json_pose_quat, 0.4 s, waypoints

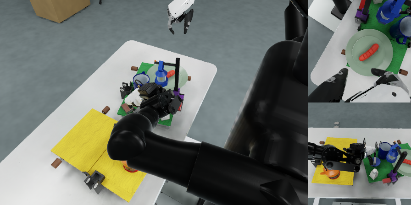R 405 -290 249, -14 21 -97, 83 56 0, 38, tips -17 115 200, -17 170 214, -29 117 165, -49 121 160, -70 124 156. L 416 -53 46, -9 -50 -86, 99 -13 -2, 43, tips 19 98 206, 21 171 209, 30 114 157, 51 119 153, 72 124 149. Camera 112 398 697, 33 -55 -77, -86 -51 0
{"right": {"position": [0.405, -0.290, 0.249], "rotation": [0.115, -0.463, -0.877, -0.062], "gripper": 0.038, "thumb": [-0.017, 0.115, 0.200], "index": [-0.017, 0.170, 0.214], "middle": [-0.029, 0.117, 0.165], "ring": [-0.049, 0.121, 0.160], "little": [-0.070, 0.124, 0.156]}, "left": {"position": [0.416, -0.053, 0.046], "rotation": [0.167, 0.725, 0.636, -0.206], "gripper": 0.043, "thumb": [0.019, 0.098, 0.206], "index": [0.021, 0.171, 0.209], "middle": [0.030, 0.114, 0.157], "ring": [0.051, 0.119, 0.153], "little": [0.072, 0.124, 0.149]}}

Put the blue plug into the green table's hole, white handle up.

{"right": {"position": [0.405, -0.291, 0.249], "rotation": [0.114, -0.463, -0.877, -0.062], "gripper": 0.044, "thumb": [-0.017, 0.116, 0.200], "index": [-0.017, 0.169, 0.214]}, "left": {"position": [0.415, -0.054, 0.043], "rotation": [0.168, 0.725, 0.635, -0.206], "gripper": 0.000}}
